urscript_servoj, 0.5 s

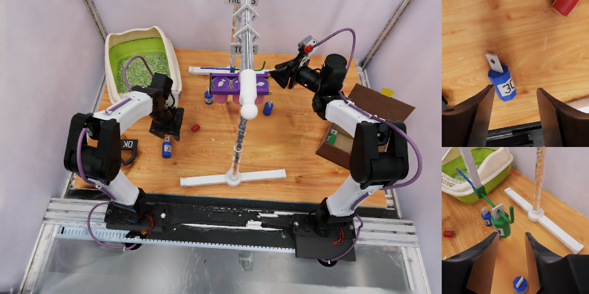R joints 8 97 59 34 -45 -1, 454 -122 245, 60 80 -4, 80 -60 -3, 31. L joints -12 90 58 -44 6 -5, 275 226 72, 21 -15 -97, -13 -98 12, 54. Camera -193 27 921, 46 2 -89, 6 -100 1
servoj([0.1322, 1.6862, 1.0369, 0.5884, -0.7849, -0.0182]) # right
rq_move(165) # right
servoj([-0.2054, 1.5746, 1.0115, -0.7604, 0.0965, -0.0953]) # left
rq_move(99) # left

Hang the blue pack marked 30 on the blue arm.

servoj([0.1322, 1.6862, 1.0347, 0.5883, -0.7849, -0.0182]) # right
rq_move(167) # right
servoj([-0.2098, 1.5933, 1.0568, -0.9847, -0.0118, -0.3389]) # left
rq_move(98) # left
